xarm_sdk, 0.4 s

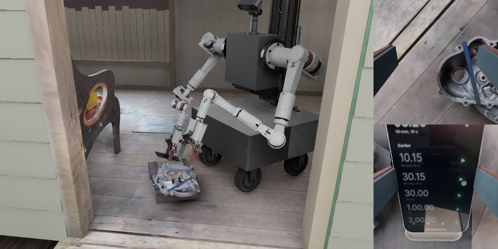R 493 -185 137, 33 -8 -94, -28 -96 -2, 73. L 621 241 329, 41 3 -91, 8 -100 0, 77. Base. Camera 1294 1422 1000, -47 -81 -34, -87 50 0
right.set_servo_cartesian([493.2, -184.9, 136.6, -178.8, -19.7, -16.9])
right.set_gripper_position(790)
left.set_servo_cartesian([621.3, 240.9, 329.5, 179.9, -24.0, 4.6])
left.set_gripper_position(835)
base.move(0.0, 0.0, 0.0)

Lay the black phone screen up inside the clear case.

right.set_servo_cartesian([490.9, -180.6, 135.8, -178.6, -19.5, -17.0])
right.set_gripper_position(636)
left.set_servo_cartesian([621.5, 240.9, 329.4, 179.9, -24.0, 4.6])
left.set_gripper_position(850)
